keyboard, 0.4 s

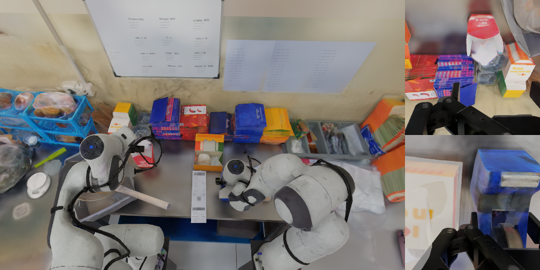R 130 1177 482, 0 98 18, -100 0 1, 61. L -321 833 505, -1 86 51, -100 -3 3, 88. Camera 1230, 0 82 57, 100 1 0

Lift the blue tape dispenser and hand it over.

R> r65 s1 x40
